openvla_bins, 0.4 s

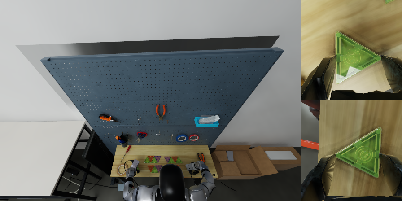R 376 642 1054, -23 70 68, -14 -71 69, 59. L -137 647 1076, 21 37 90, 91 28 -32, 59. Camera 1237, -4 -69 -73

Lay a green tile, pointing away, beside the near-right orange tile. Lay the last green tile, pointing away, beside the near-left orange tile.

111 123 119 127 164 165 163 143 123 117 128 131 131 164
